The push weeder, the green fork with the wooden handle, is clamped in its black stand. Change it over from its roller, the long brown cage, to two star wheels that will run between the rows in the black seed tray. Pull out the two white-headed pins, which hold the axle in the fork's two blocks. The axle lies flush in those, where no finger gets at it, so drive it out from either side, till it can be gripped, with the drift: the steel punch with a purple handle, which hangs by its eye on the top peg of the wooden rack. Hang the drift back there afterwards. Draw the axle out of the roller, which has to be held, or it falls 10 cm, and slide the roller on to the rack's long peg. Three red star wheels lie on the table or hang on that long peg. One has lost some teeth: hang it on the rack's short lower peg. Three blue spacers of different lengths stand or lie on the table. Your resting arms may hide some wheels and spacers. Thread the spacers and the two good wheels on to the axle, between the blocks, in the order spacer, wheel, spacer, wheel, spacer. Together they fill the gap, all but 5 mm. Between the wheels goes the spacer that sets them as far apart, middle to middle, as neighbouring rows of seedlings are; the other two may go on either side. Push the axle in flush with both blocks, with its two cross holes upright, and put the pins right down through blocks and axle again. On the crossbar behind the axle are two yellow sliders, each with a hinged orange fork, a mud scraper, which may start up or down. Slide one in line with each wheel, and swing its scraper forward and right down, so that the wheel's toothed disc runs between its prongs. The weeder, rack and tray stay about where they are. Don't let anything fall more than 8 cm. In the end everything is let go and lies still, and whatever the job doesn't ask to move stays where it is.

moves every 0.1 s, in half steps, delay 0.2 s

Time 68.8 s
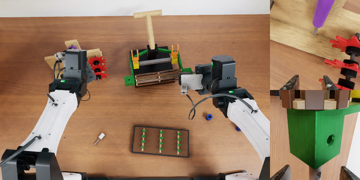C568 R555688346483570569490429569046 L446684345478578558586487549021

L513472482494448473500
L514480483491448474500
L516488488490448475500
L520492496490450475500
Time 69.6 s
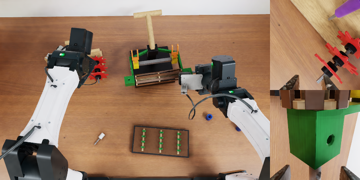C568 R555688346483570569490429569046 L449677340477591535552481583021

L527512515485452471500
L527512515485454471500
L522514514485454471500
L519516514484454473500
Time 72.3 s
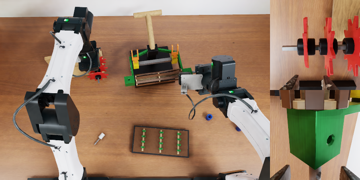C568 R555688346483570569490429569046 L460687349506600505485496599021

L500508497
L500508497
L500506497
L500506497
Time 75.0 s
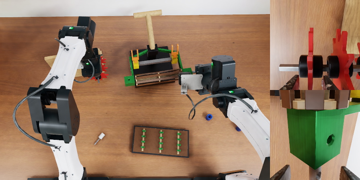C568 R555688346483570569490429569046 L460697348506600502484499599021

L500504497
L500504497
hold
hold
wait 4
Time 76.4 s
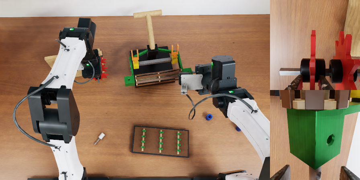C568 R555688346483570569490429569046 L460698347506600502483499599012

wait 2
L499496502
L500494503
L500494503
L502492501503500500497
L503488500
L504488490
L504488483
L507488471
L507488461
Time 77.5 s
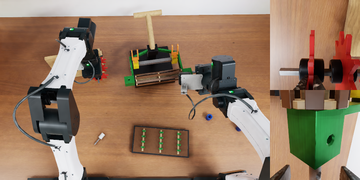C568 R555688346483570569490429570046 L460698347506600502483499599004

L508488457
L509488453
L508488451
L508488451
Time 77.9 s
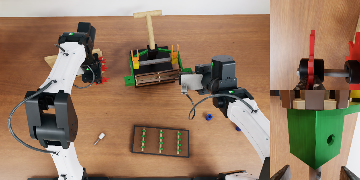C568 R555688346483570569490429570046 L460698342508600501483500598004

L504486450
L498484448
L474472448
L454458449509502502497
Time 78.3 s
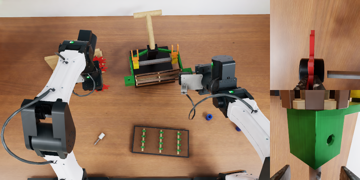C568 R555688346483570569490429570046 L461699333508600498482503598004

L453458462509502502497
L441460467507504504497
L434466466505506504497
L428468467505508504497
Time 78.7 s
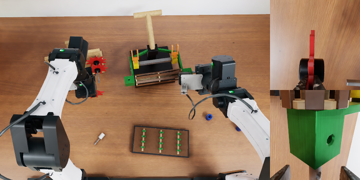C568 R555688346483570569490429570046 L456695327508600501480501598004

L424474490505508507497
L423482510505510510497
L429486520505510510497
L429492542505510510497
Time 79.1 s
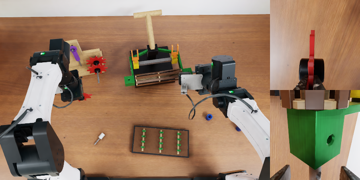C568 R555688346483570569490429570046 L445692323508600500479502598004

L430502550502510510497
L428506559501508511497
L445502542501508511497
L449498543504508511497
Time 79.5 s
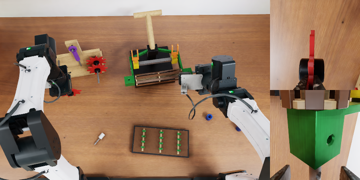C568 R555688346483570569490429570046 L434693329505600500479501598004

L452496543504506511497
L449498546502506510497
L459498541501506508497
L469496539502506507497
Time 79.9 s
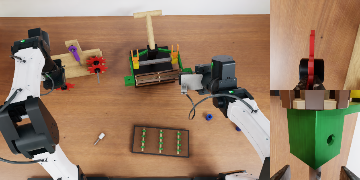C568 R555688346483570569490429570046 L427695336502600500480500598004

L477492536503506505497
L480490525503504505497
L484490521503504505497
L487490521502504504497
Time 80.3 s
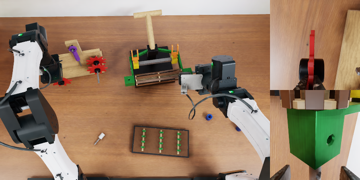C568 R555688346483570569490429570046 L424696341502600499481501598004

L487490524502504504497
L489492525502504504497
L492492522505504504497
L493492520505504504497
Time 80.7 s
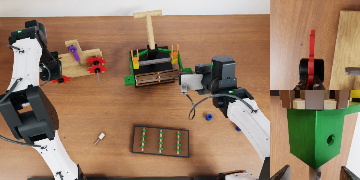C568 R555688346483570569490429570046 L423696344502600499481501598004

L494490516505504504497
L494492513503504503497
L494492510502504504497
L495492509502504504497
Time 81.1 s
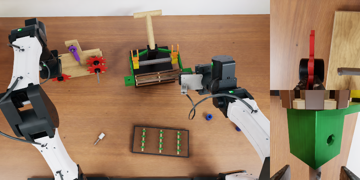C568 R555688346483570569490429570046 L423696346502600500481501598004

L495492509503504503497
L495492509503504503497
L495492509503504503497
L495492509503504503497
L495492509503504503497
L495492509503504503497
L496492507
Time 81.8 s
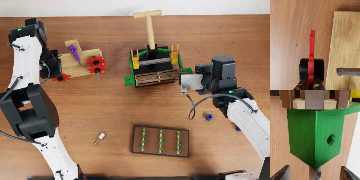C568 R555688346483570569490429570046 L423696346502600500481501598004

L497496503
hold
hold
hold
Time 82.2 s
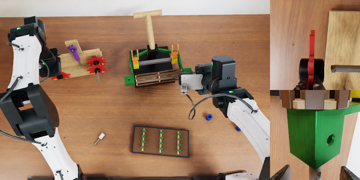C568 R555688346483570569490429570046 L422695347501600501482499598004

L496500502499502504497
L495500503
L495498506
L496498507
L496498510
L498500511
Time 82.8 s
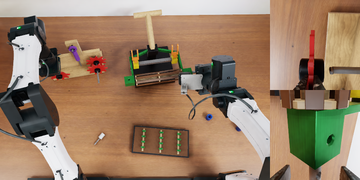C568 R555688346483570569490429570046 L422695347500600501483499598004

L498500514
L498500514
L497498521
L496498526
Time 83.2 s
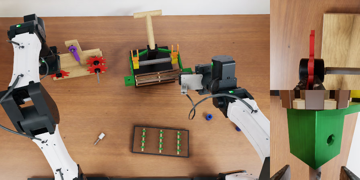C568 R555688346483570569490429570046 L421695349500600500483500598004

L495498527
L496496523
L497496519
L498496517
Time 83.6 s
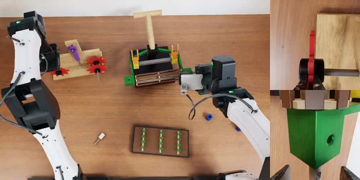C568 R555688346483570569490429570046 L420695352500600500483501598004

L497496521
L497496521
L497496519
L498496511
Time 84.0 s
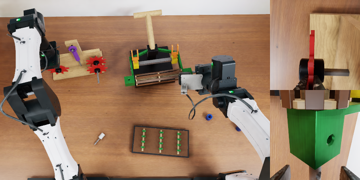C568 R555688346483570569490429570046 L420695355501600500483501598004

L499496507
L499496504
L499496504
L499496504
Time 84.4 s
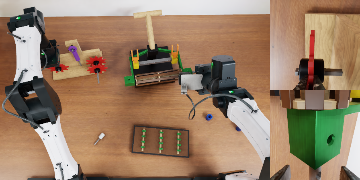C568 R555688346483570569490429570046 L420695356501600500483500599004

L499496504
L499496504
L499496504
L499496504
L499496504
L499496504
L499496504
L499496504
L500496503
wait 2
R500500500500500500493 L500498500500500503518
R500500500500500500493 L500498500500500503518
